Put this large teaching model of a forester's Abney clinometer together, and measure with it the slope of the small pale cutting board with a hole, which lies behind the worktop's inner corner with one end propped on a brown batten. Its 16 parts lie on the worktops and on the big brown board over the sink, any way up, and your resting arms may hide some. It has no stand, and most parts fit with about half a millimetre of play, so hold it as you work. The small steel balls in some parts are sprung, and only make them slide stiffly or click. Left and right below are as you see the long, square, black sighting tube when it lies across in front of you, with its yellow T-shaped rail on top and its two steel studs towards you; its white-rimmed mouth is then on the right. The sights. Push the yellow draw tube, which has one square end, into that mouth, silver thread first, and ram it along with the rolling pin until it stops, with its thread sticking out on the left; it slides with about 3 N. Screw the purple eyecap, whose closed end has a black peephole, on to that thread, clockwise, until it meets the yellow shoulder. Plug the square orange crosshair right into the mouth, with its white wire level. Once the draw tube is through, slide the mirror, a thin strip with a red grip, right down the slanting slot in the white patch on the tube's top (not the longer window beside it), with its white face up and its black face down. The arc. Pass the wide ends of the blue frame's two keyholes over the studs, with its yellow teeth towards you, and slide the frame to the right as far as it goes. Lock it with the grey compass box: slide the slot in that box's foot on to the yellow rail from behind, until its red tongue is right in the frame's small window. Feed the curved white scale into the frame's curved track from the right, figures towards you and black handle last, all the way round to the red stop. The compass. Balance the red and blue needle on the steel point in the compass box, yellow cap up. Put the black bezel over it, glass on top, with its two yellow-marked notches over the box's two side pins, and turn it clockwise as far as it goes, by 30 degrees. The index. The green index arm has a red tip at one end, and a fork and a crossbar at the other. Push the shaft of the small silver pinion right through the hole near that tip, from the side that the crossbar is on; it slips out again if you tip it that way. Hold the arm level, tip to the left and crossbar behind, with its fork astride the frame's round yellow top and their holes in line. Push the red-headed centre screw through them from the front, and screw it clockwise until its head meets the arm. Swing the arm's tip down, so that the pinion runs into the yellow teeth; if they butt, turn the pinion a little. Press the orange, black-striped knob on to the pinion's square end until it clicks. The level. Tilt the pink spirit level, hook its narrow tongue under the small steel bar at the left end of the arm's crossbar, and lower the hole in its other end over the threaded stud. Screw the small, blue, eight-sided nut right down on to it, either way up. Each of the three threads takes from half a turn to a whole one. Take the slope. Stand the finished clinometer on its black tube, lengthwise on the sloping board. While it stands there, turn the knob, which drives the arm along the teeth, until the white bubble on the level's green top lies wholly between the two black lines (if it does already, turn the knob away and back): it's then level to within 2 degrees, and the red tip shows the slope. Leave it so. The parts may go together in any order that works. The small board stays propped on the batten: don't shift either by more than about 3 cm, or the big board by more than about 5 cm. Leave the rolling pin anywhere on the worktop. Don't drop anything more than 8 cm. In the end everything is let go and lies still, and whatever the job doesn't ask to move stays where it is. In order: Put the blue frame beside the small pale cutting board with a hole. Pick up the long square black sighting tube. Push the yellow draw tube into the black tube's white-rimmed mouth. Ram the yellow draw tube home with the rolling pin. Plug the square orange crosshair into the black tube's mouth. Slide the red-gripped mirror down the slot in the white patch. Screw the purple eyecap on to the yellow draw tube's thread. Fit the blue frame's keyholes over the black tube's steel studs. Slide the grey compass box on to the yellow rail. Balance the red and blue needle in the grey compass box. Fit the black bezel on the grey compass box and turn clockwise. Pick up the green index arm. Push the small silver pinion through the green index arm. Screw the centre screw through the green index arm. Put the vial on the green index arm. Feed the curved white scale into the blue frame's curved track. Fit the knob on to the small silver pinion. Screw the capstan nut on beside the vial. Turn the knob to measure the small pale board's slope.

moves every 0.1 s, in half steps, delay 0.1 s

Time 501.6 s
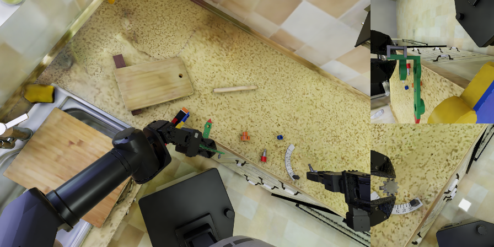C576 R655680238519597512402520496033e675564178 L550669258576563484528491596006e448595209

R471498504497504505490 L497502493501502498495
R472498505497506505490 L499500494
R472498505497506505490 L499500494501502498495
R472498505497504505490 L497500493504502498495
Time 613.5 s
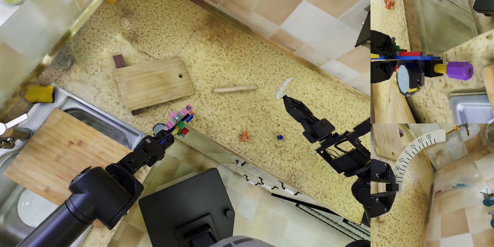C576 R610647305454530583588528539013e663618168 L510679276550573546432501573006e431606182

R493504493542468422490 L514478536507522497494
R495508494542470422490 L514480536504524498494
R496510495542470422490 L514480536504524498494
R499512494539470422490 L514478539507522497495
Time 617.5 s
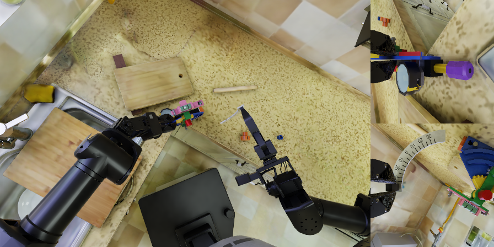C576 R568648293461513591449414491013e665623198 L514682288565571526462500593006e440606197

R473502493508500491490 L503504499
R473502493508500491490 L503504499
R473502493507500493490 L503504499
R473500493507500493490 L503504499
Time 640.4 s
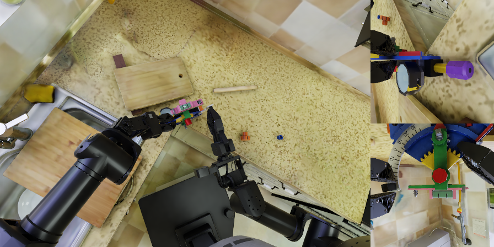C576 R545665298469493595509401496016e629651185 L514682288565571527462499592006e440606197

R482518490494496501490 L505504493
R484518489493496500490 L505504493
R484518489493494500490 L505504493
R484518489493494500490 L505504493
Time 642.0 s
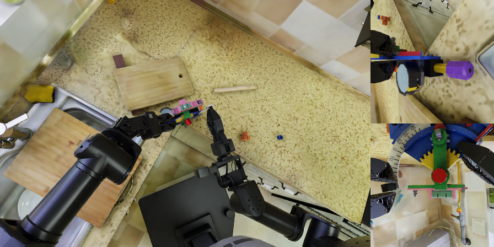C576 R545664298469493595509401496016e629651185 L514682288565571527462499592006e440606197

R485518490494496501490 L505504493
R485518490496496499490 L505504493
R485518490494496498490 L505504493
R487510491497496491490 L505504493
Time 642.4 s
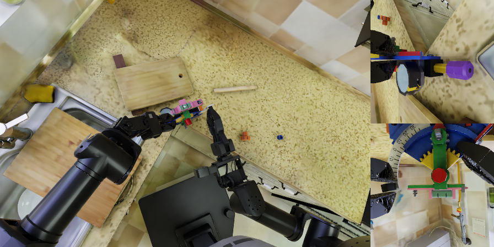C576 R545664298469493595509401496016e629651185 L514682288565571527462499592006e440606197

R488502492501496481490 L505504493
R491496492504496481490 L505504493
R492492494506496485490 L503504495
R497496501502496497490 L503504495
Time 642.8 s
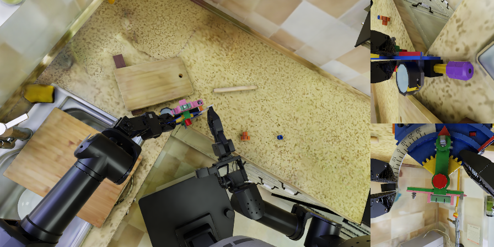C576 R545665297468495595498400495014e630651187 L514682288565571527462499592006e440606197

R502500504498498506490 L503504495
R494502501496498509490 L503502495
R485502497497500508490 L505504493
R482500495498500506490 L503504495
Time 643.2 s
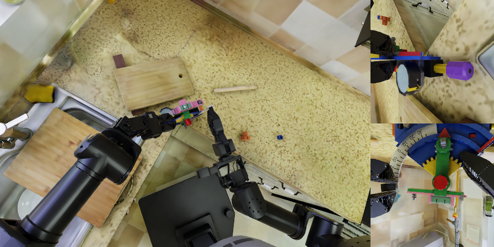C576 R545666297467496594501400496014e631650187 L514682288565571527462499592006e440606197

R484502491498498506490 L503502495
R486506488497496508490 L503502495
R491506492497496508490 L503502495
R495506494497496505490 L503502495
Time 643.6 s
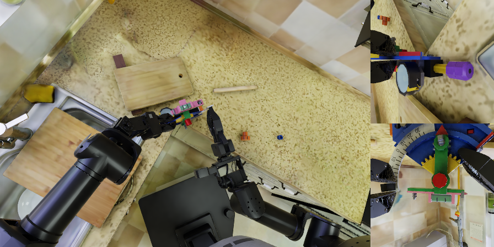C576 R545666297468495595505400496014e630651186 L514682288565571527462499592006e440606197

R498506496497496505490 L503502495
R499506497 L503502495
R502506501 L503502495
R500506500 L503502495
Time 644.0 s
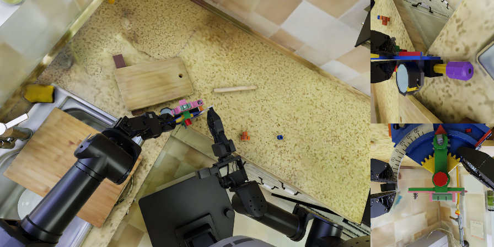C576 R545666297467495594508400497014e631650186 L514682288565571527462499592006e440606197

R499506502496500502490 L503502495
R498508503497500505490 L503502495
R497510505495500507490 L503502495
R495508504 L503502495
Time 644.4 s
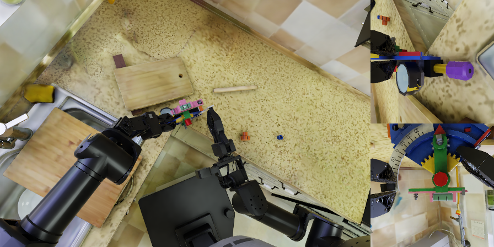C576 R545666297467495594510401498014e631650186 L514682288565571527462499592006e440606197

R493506500 L503502495
R491506499 L503502495
R489506498498498503490 L503502495
R486506495 L503502495
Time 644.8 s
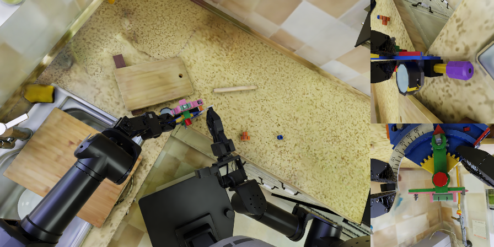C576 R545667297468495595511401499014e630651185 L514682288565571527462499592006e440606197

R485506494 L503502495
R482508495496498502490 L503502495
R481508492 L503502495
R483508493 L503502495
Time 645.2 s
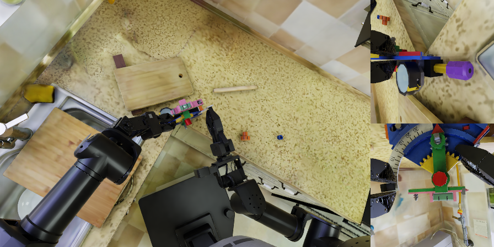C576 R545667297469495595513401499015e629651185 L514682288565571527462499592006e440606197

R484508491 L503502495
R484508491 L503502495
R484508491 L503502495
R484508491 L503502495
R484508491 L503502495
R484508491 L503502495
R484508491 L503502495
R484508491 L503502495
R484508491 L503502495
R484508491 L503502495
R484508491 L503502495
R484508491 L503502495
R486502493501496496490 L503502495
R490498493502496489490 L503502495
R492494494504496488490 L503502495
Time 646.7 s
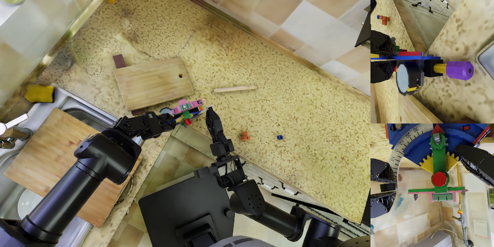C576 R545667297469495595511401498014e629651185 L514682288565571527462499592006e440606197

R493490495505496489490 L505502496
R498496499502498501490 L505502496
R502500504498498511490 L503502495
R490502500498498511490 L503502495
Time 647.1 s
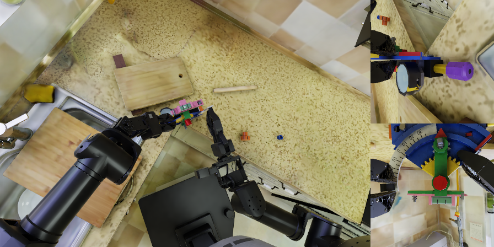C576 R545667297467495594507400498014e630651186 L514682288565571527462499592006e440606197

R479502495497500508490 L505502496
R481502492496500509490 L505502496
R484504489496496509490 L503502495
R496508492496496509490 L503502495
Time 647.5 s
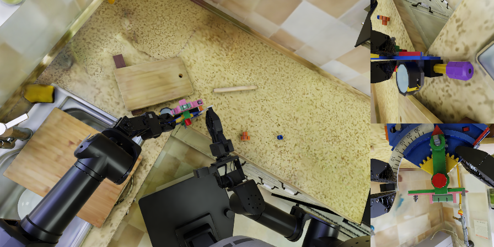C576 R545667297469495595514401499014e629651185 L514682288565571527462499592006e440606197

R504512498494496508490 L505502496
R503510499495496507490 L505502496
R499512502497498505490 L503502495
R498514503494500505490 L503502495
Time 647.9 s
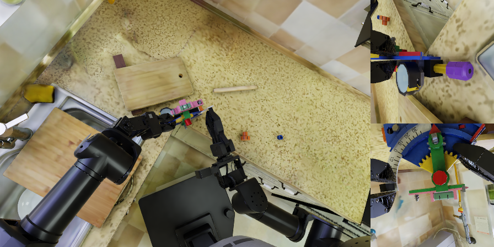C576 R545668297467494594519402500014e630651184 L514682288565571527462499592006e440606197

R490514500493500507490 L505502496
R483516496493498507490e493504507 L505502496
R480514494495498504490e493504510 L503502495
R482514490495498504490 L503502495
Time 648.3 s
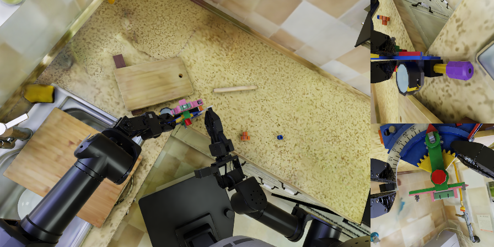C576 R545669297469494595523403502015e629651184 L514682288564571527462499592006e440606197

R485518487493496507490 L505502496
R491520489492496509490 L505502496
R496520492493496507490 L503502495
R499520494492496504490 L503502495
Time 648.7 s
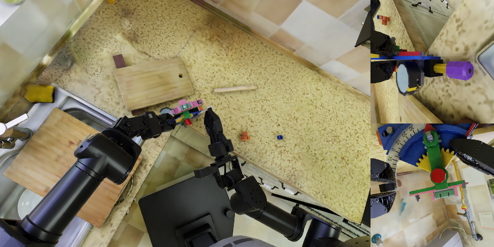C576 R545669297469494595528404503015e629651185 L514682288564571527462499592006e440606197

R501520496493496503490 L506502495
R502518497 L506502495
R500518500496500502490 L503502495
R497520501494500505490 L503502495
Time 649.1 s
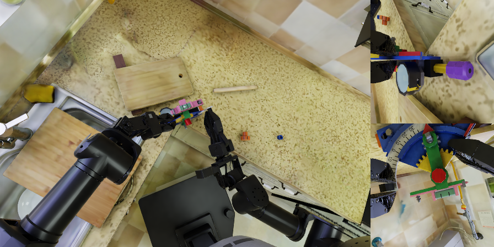C576 R545670297468494594530405504014e630651185 L514682288564571527462499592006e440606197

R496522502492500504490e502500508 L505502496
R494522501492498502490e502500511 L505502496
R492520497493498500490 L505502493
R492520494493498500490 L505502493
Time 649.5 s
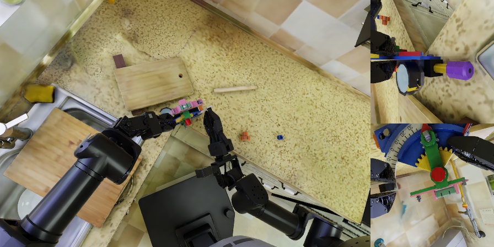C576 R545670298468494595533406505015e630651185 L514682288564571527462499592006e440606197

R487520494494500501490 L505502493
R486520493493498503490 L505502493
R484518491492498502490 L505502493
R482520490492496502490 L506502495
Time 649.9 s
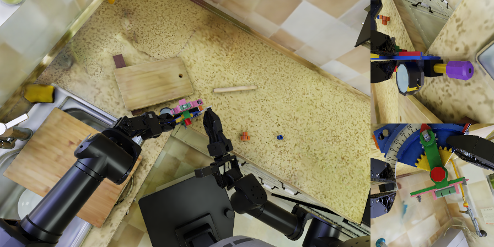C576 R544670298469494595534406505015e629651185 L514682288564571527462499592006e440606197

R484522489492496504490 L506502495
R484524484491496506490 L505502493
R486524485491496506490 L505502493
R486522485491496503490e505498503 L506502495
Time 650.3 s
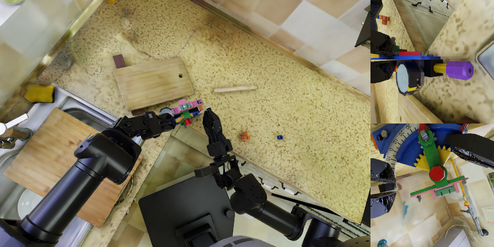C576 R544670297470494595537407506015e629651185 L514682288564571527462499592006e440606197

R486522485493496500490e505498506 L506502495
R485522487493496500490 L506502495
R485522487493496500490 L506502495
R485522487493496500490 L506502495
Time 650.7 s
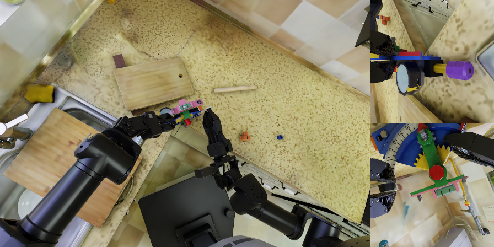C576 R544670297470494595538408506015e629651186 L514682288564571527462499592006e440606197

R486522488493496500490 L506502495
R486522488493496500490 L505502493
R485522487493496500490 L506502495
R485522487493496500490 L506502495
R486522488493496500490 L506502495
R486522488493496500490 L506502495
R485522487493496500490 L506502495
R485522487493496500490 L506502495
R488518489496496492490 L506502495
R490512490499496484490 L506502495
R491504492502496480490 L506502495
R495496494506496477490 L506502495
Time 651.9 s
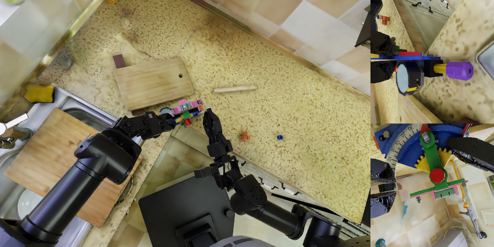C576 R544670297469495595530405505014e630651187 L514682288564571527462499592006e440606197

R495494497505498482490 L505502496
R497490501505498486490 L505502496
R501494503501498498490 L505502496
R505500506499500509490 L505502496
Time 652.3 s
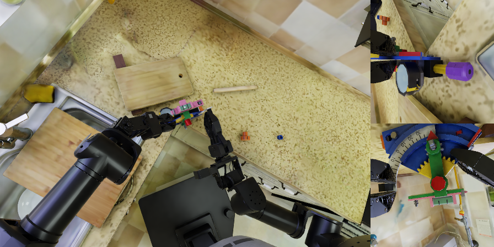C576 R544671296467497594520402504013e631650188 L514682288564571527462499592006e440606197

R498500503499500509490 L503502495
R490498500499500504490 L503502495
R484496499499500504490 L505502496
R487496498 L505502496
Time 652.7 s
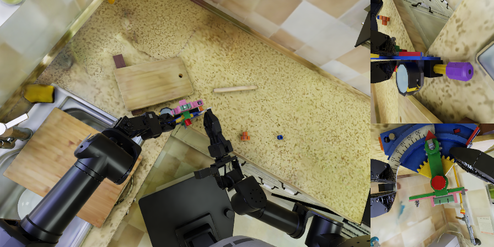C576 R544671297468496595524403505013e631650188 L514682288564571527462499592006e440606197

R489500495498498506490 L503502495
R490502490496498509490 L503502495
R495504494497498508490 L505502496
R498504496497498505490 L505502496
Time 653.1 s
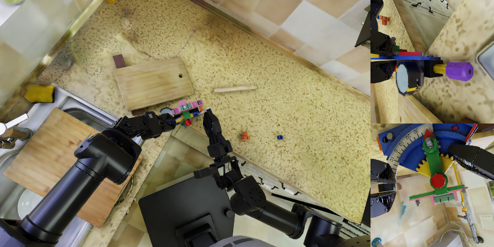C576 R544671297469496595528404505013e630651187 L514682288564571527462499592006e440606197

R501506498 L505502496
R503508499498498503490 L505502496
R504508501 L505502496
R506510502 L503502495
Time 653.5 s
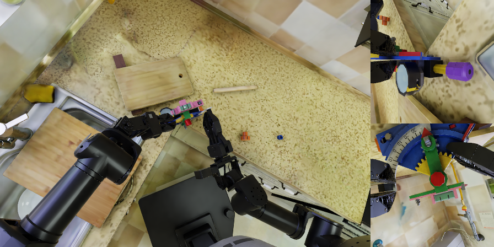C576 R544671296468495594531405506013e631650187 L514682288565571527462499592006e440606197

R503512502496500502490 L503502495
R502512504495500504490 L505502496
R501512506495500504490 L505502496
R499510504 L503502495
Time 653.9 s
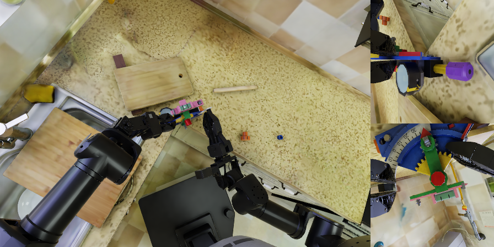C576 R544672297467496594533406507013e631650187 L514682288564571527462499592006e440606197

R497510501 L503502495
R496508499496502502490 L505502496
R494508498 L505502496
R492506497 L503502495
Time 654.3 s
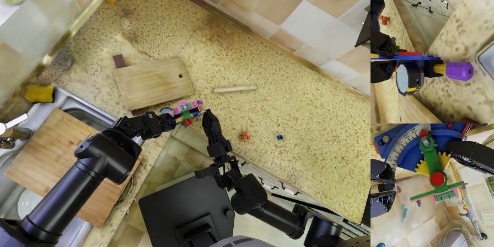C576 R544672297468496595535407508013e630651186 L514682288564571527462499592006e440606197

R489506498497498501490 L503502495
R488506496498498503490 L503502495
R489506495 L505502496
R489506495 L505502496
